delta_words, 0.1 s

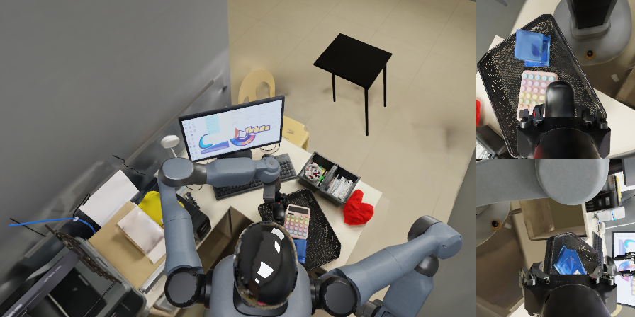R 315 1292 208, -61 54 58, -30 -84 46, 80. L 170 1254 499, 23 96 -16, -96 25 11, 60. Camera 1400, -1 85 53, 100 1 0

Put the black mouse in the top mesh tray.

R right 0 close 1 L right 61 up 18 near 38 cw 5 tipright 4 close 16
